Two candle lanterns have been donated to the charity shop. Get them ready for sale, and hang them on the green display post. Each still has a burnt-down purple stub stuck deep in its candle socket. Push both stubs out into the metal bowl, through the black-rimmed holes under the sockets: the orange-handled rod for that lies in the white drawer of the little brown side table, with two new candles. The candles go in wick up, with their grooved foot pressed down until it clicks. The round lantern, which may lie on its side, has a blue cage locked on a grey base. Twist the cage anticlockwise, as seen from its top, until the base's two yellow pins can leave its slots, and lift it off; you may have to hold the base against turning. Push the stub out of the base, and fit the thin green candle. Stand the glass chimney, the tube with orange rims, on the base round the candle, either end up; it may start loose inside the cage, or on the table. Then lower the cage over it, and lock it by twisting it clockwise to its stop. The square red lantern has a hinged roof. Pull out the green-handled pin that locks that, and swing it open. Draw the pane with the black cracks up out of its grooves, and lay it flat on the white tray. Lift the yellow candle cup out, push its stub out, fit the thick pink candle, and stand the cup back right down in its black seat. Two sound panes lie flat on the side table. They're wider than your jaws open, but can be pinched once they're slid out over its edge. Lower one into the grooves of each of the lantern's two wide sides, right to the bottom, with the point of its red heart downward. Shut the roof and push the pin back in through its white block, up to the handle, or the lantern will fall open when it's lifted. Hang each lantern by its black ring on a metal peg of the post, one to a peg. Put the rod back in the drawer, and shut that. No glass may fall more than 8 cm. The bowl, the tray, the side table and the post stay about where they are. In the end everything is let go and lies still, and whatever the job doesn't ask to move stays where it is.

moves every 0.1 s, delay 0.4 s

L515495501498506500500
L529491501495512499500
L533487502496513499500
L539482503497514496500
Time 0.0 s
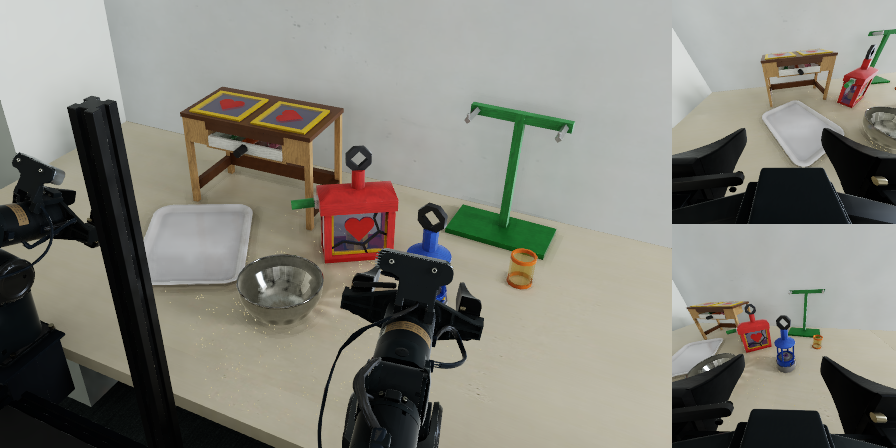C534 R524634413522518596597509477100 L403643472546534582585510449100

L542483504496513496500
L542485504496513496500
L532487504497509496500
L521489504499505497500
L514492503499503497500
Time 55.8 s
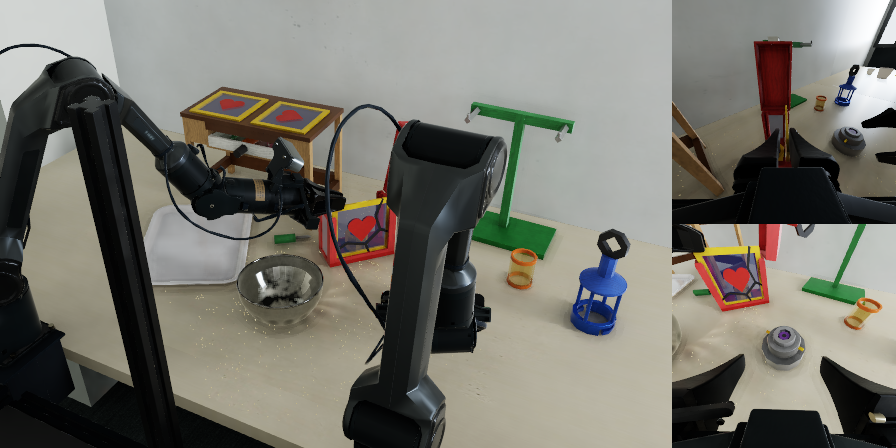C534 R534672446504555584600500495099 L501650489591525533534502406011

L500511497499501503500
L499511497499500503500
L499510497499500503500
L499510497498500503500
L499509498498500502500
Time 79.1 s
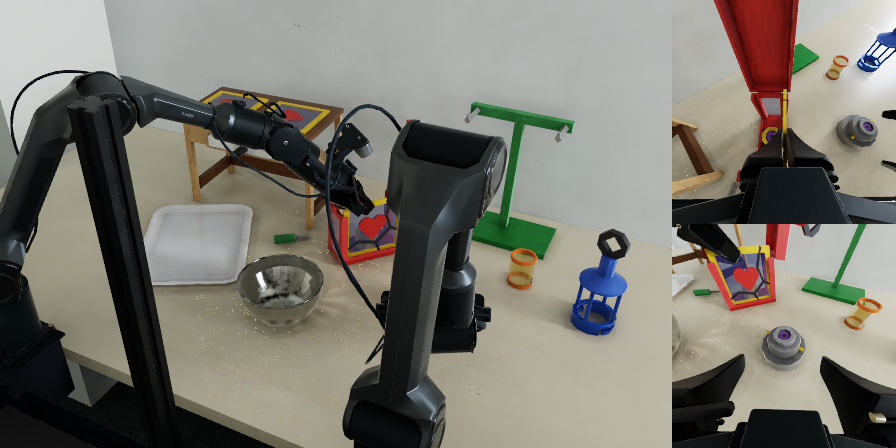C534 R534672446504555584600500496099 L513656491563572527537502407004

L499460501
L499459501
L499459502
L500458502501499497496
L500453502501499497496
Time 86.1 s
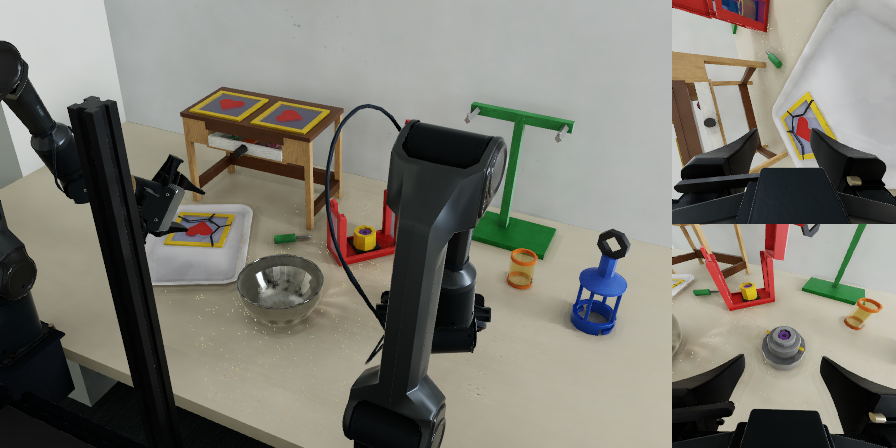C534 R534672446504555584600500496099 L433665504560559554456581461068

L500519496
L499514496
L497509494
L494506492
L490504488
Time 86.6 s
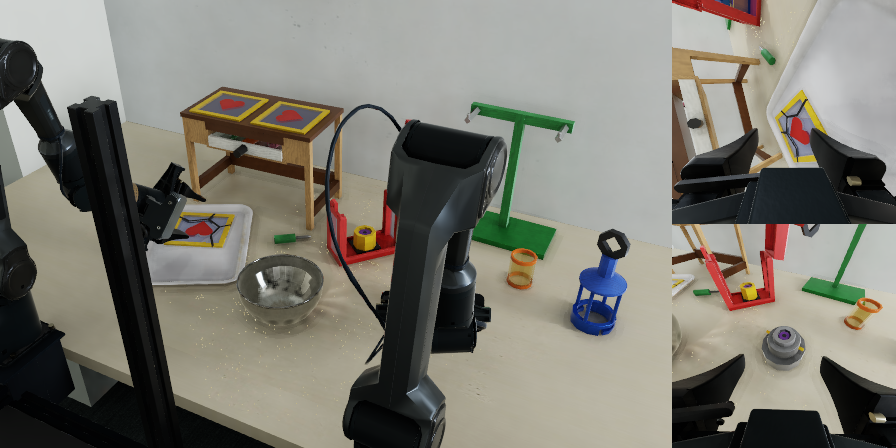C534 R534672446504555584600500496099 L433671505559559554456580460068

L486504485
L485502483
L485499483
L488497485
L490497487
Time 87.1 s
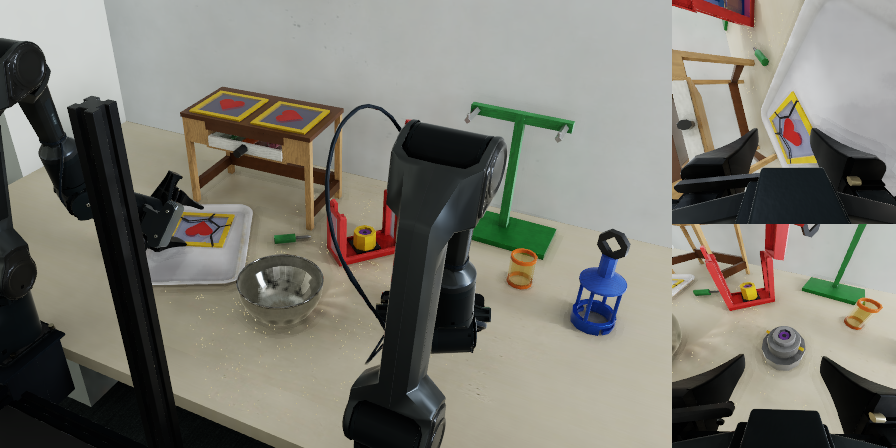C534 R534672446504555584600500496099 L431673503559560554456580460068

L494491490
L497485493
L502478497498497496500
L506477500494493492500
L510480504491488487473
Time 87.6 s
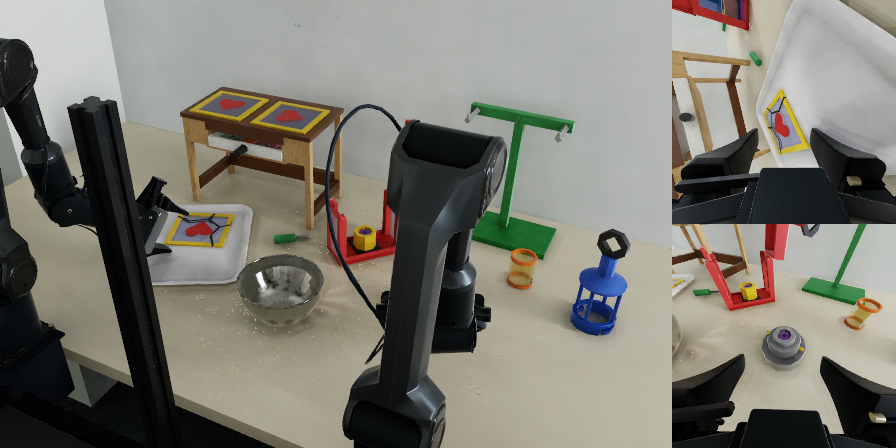C534 R534672446504555584600500496099 L426672498559560555456580460068

L514484507491486485473
L515487508491485484484
L514488511491483483500
L513488512490483482500
L513488511490483482500
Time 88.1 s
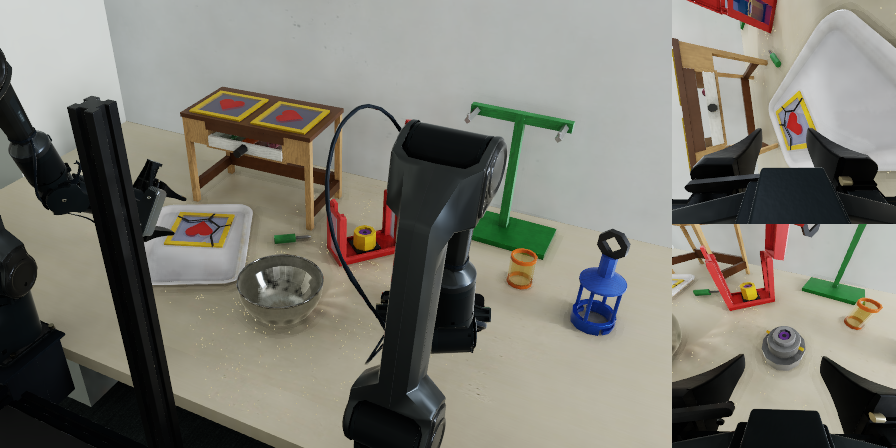C534 R534672446504555584600500496099 L428664499560556557467582453051

L513489511490484482500
L513490511490484483500
L512491511490484483500
L512491511489484483500
L511492510489484482500
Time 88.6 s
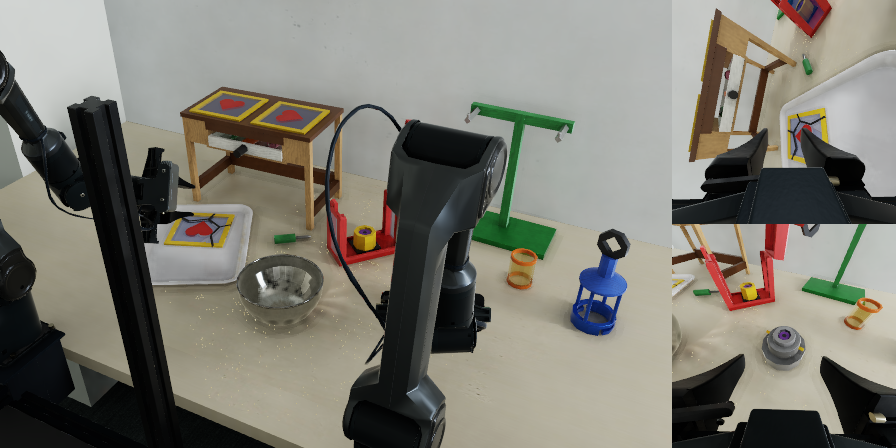C534 R534672446504555584600500496099 L434658503559549564498580440042

L511492510489484482500
L511493510489484482500
L511492511489484482500
L510493511489484482500
L510493510489484483500
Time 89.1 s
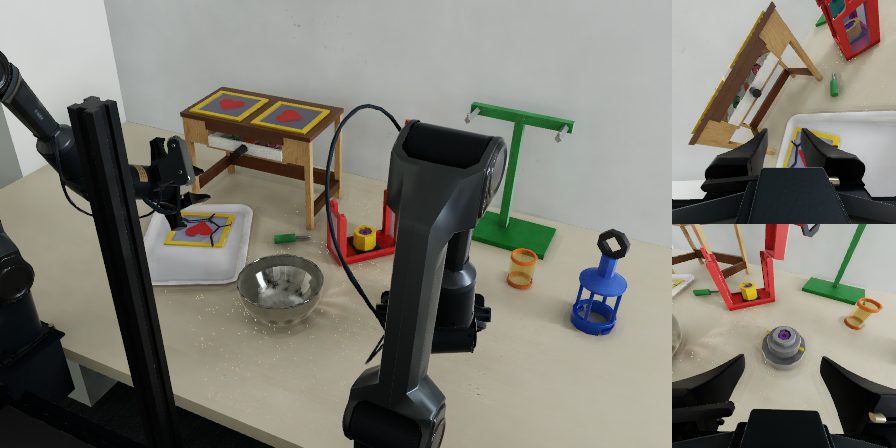C534 R534672446504555584600500496099 L439653507556543570531568433042

L510494509490485483500
L510494509490485482500
L510494509490485482500
L510493510490485482500
L510493510490485482500
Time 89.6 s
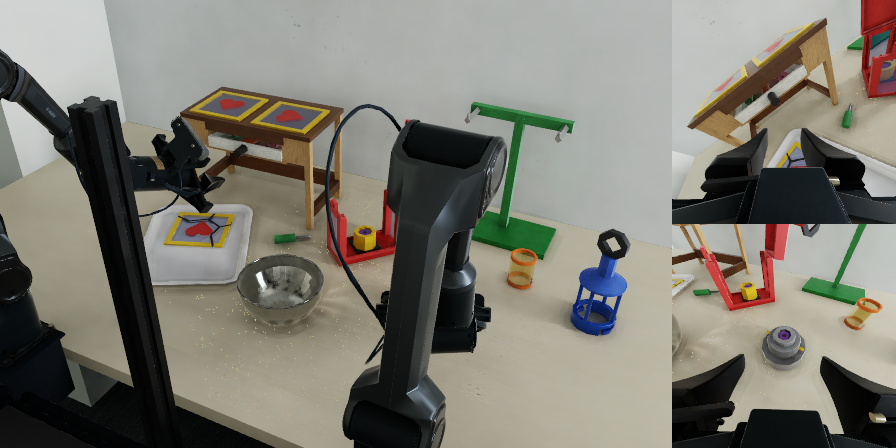C534 R534672446504555584600500496099 L444648512551539577560548436042

L509494509490485482500
L509495508489485482500
L509495508489486482500
L506498505493490488500
L503502502496495494500
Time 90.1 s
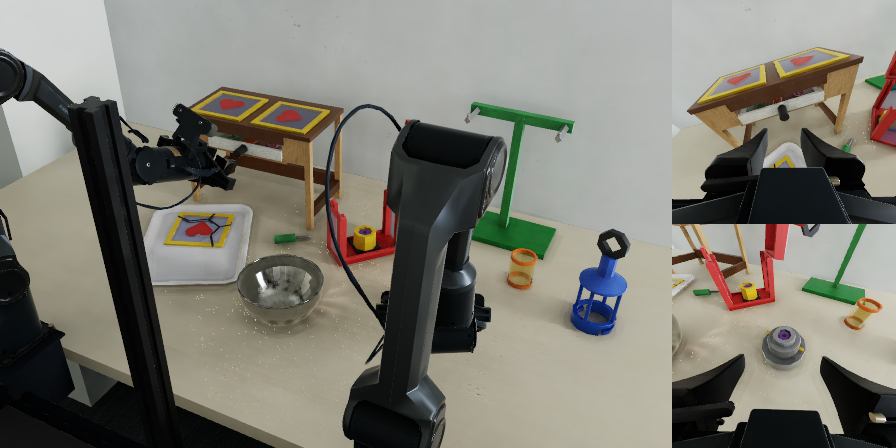C534 R534672446504555584600500496099 L448644516543537582583519448042

L502504500
L501503500
L501502500
hold
hold
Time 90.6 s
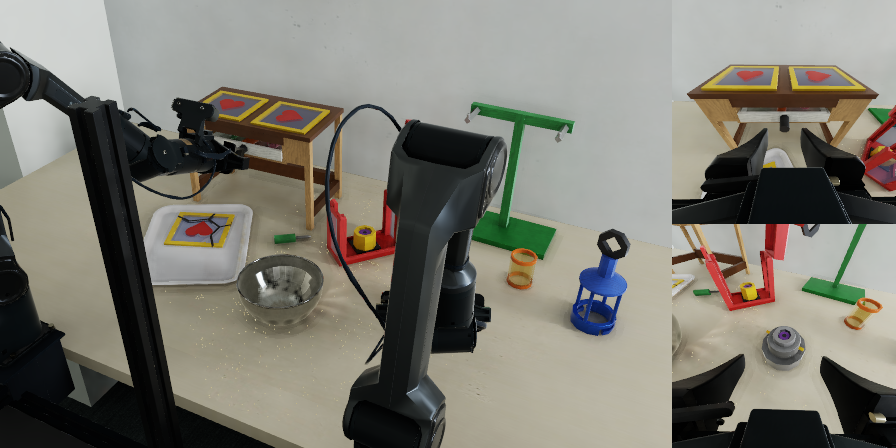C534 R534672446504555584600500496099 L450642518538538584591501458042

hold
hold
hold
hold
L503501508
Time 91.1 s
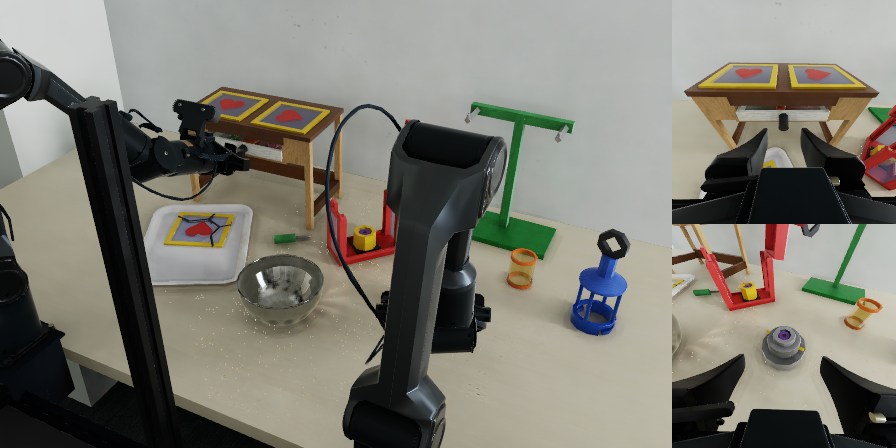C534 R534672446504555584600500496099 L451643518538538584591501458042

L505504514
L505505516
L503504511
L502503509
L502503509
L502503509
L503504509
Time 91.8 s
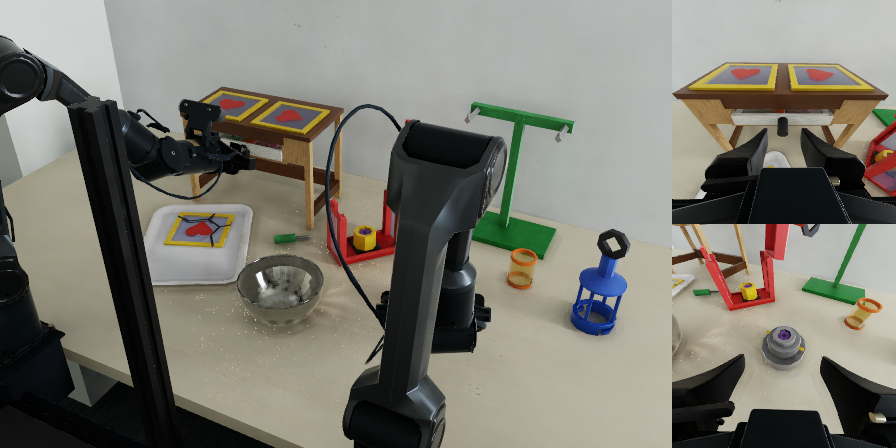C534 R534672446504555584600500496099 L453644522538538584591501459042

L503505508
L503505508
L502505506
L501503503
L500503501
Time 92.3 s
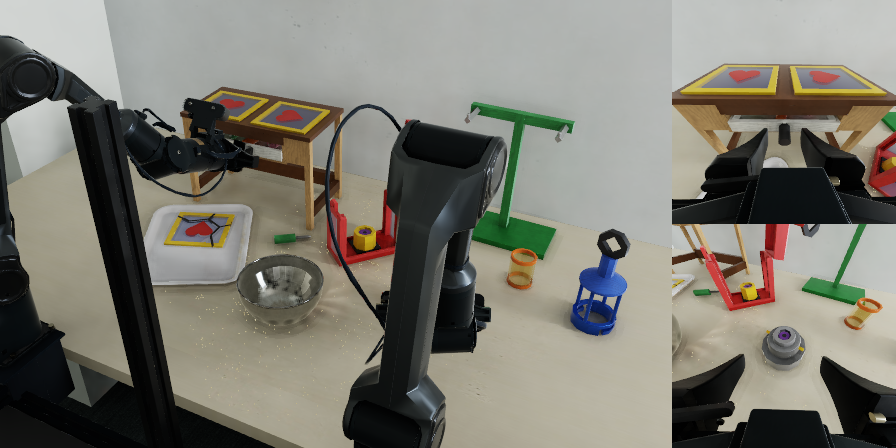C534 R534672446504555584600500496099 L454645525538537585591501459042

L500502500
L500502500
L500502500
L500502500
hold
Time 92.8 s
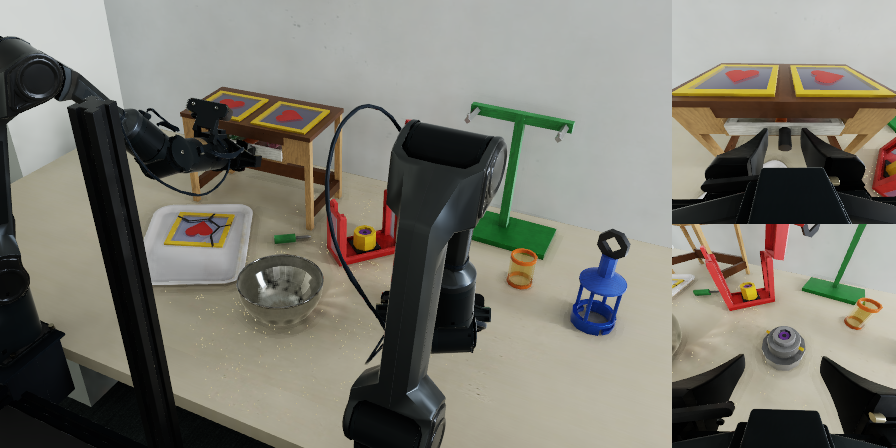C534 R534672446504555584600500496099 L454645527538537585591501459042

hold
hold
hold
L500500500500500500466
L500500500500500500466
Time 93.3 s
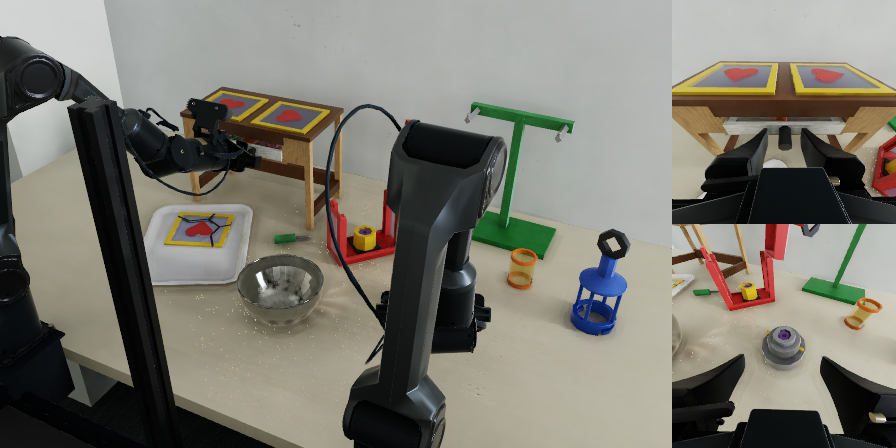C534 R534672446504555584600500496099 L454646527538538584591501458042

L499500500500500500479
L499500500500500500493
L500500500500499500493
L500500500500500500493
L494500487
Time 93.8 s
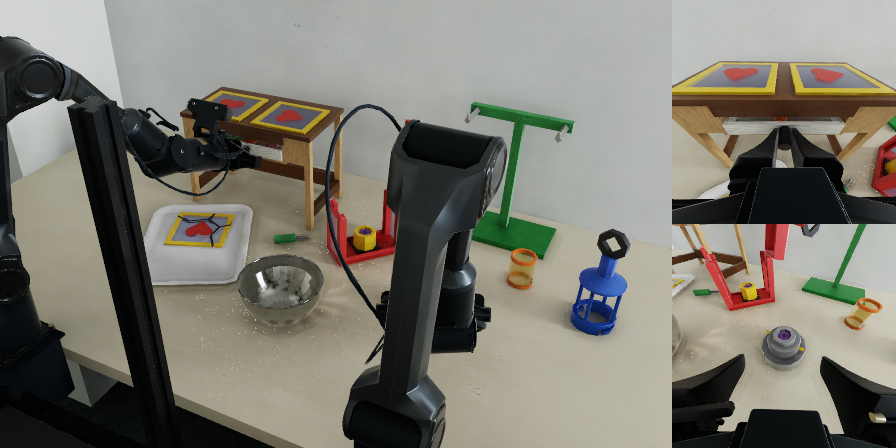C534 R534672446504555584600500496099 L454646527538538584591501458016

L488501473
L482501463
L480501459
L480501459
L482501462
L486500470
L488500475
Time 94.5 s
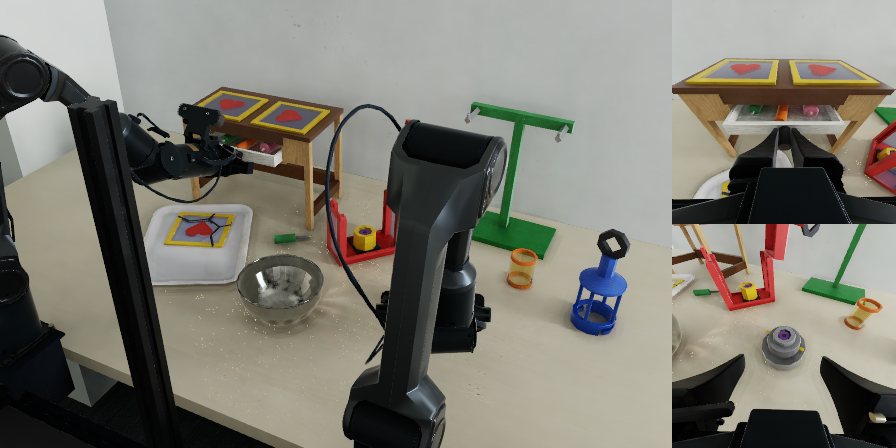C534 R534672446504555584600500496099 L451646520539538584591501458016

L489501478
L490500480
L492500483
L493500486
L494500488
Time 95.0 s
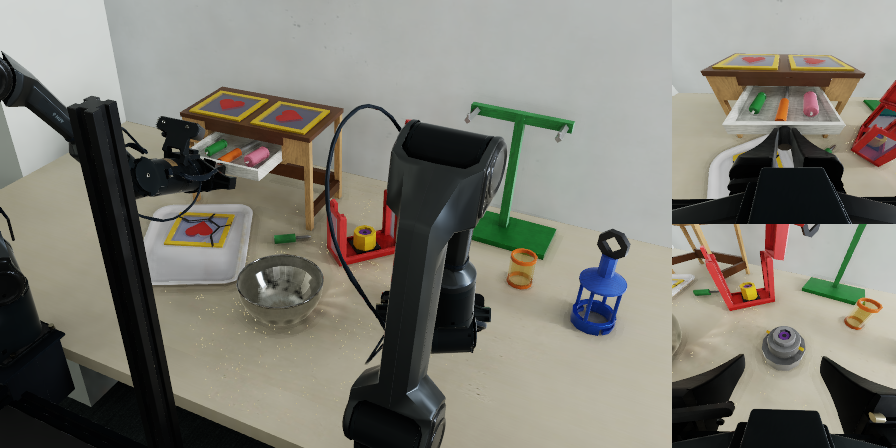C534 R534672446504555584600500496099 L445646507538538584591500458016

L494500488
L494500488
L494500488
L495500490
L496500493
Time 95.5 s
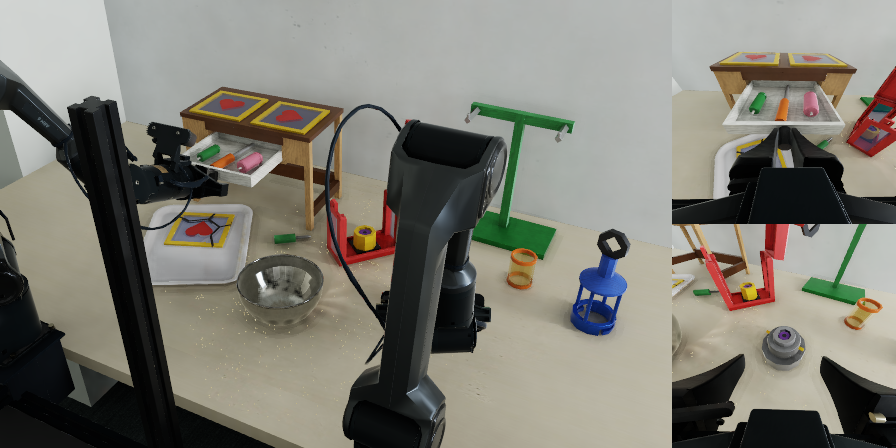C534 R534672446504555584600500496099 L443646502538538584591500458016

L497500495
L498500496
L498500496
L498500497
L498500498
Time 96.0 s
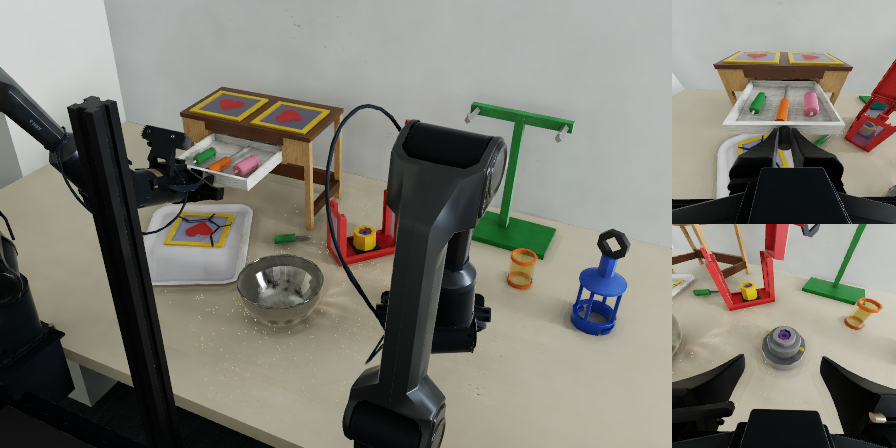C534 R534672446504555584600500496099 L442646499538538584591500459016

L498500499
hold
hold
hold
hold
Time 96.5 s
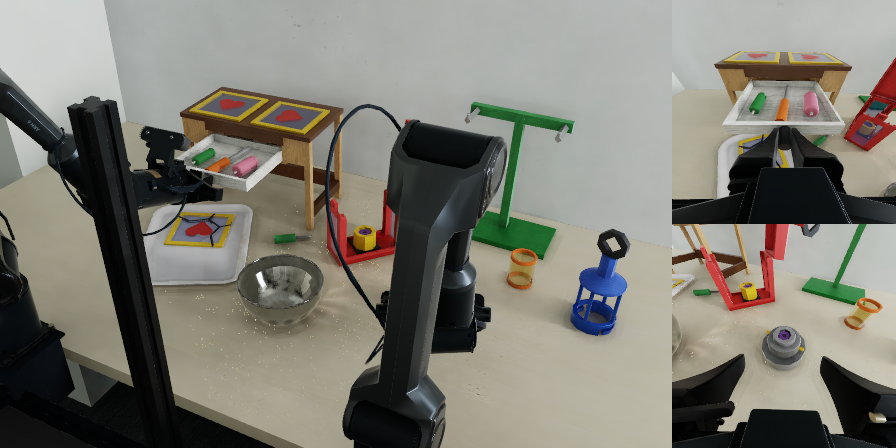C534 R534672446504555584600500496099 L442646499538538584591500459016

L499500500500500501520
L499500500500500501520
L500500500500500501514
hold
hold
hold
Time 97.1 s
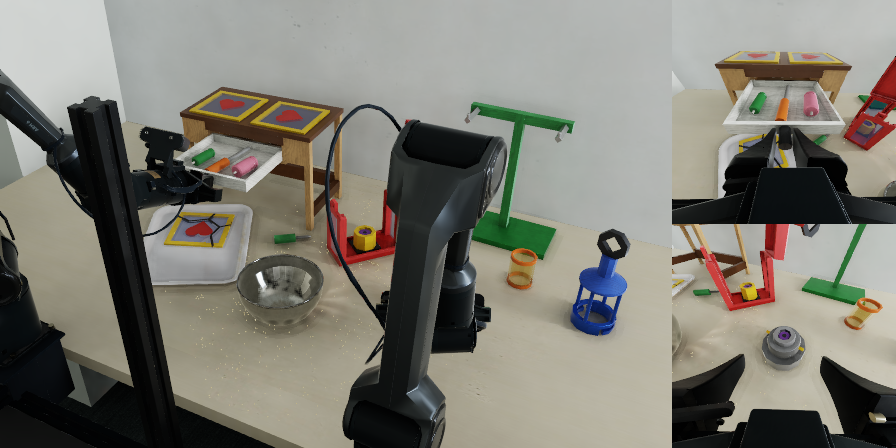C534 R534672446504555584600500496099 L441646498538538584591501458027

hold
R500505508 L499493493499502499500
R501509515 L495487486498504498500
R502512521 L495484489496509497500
R504512524 L496486494493513497500
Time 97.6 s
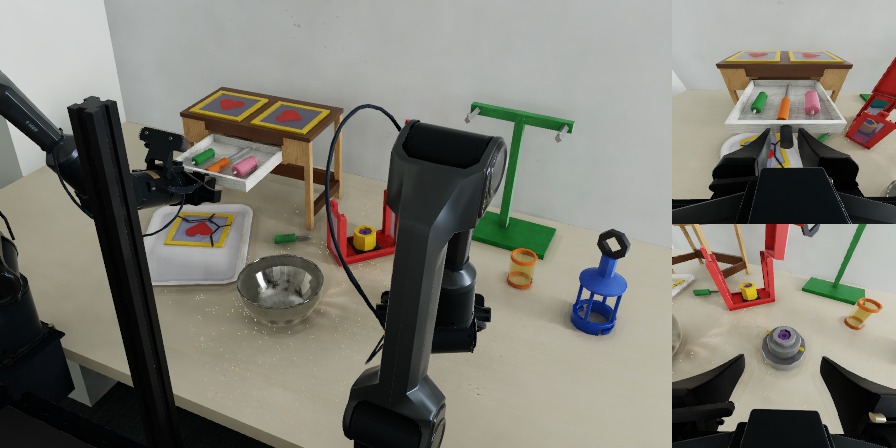C534 R534672446504555584600500496099 L441646498538538584591502459034

R504512525 L497487505489515500500
R504512524 L497487512487515503500
R503508517 L499491510490511503500
R503503509 L499495508490507506500
R502500504 L499497508490504508500
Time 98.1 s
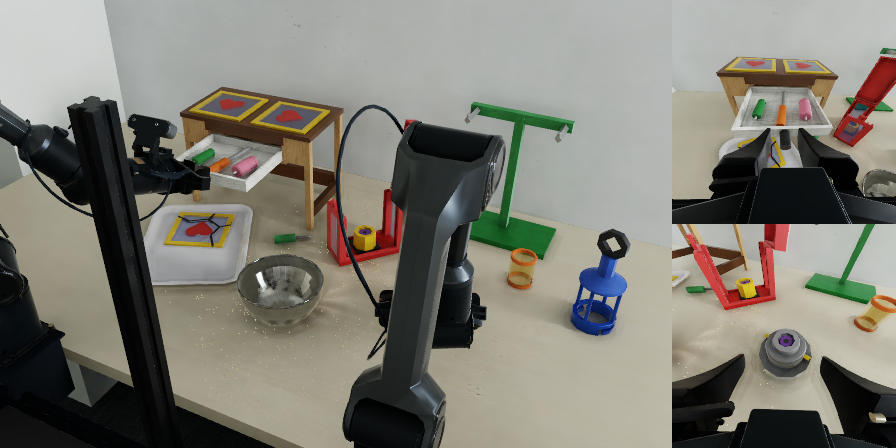C534 R533678454502556583600501497099 L439639496548540578586495449034

R502499502 L501498511489502510500
R502499502 L503501511490502510500
R502499502 L502505508492499509500
R502499501 L499507505494497507500
L501508505496496507500
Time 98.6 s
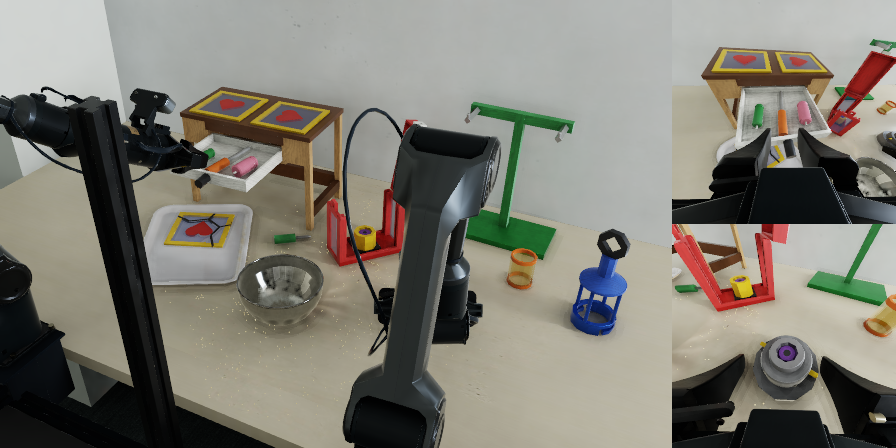C534 R533680457502556583600501497099 L439635500554552566581491441034

L504507505496496508500
L506507506496496508500
L505506506496496508500
L505507506496496507500
L506507506496496508500
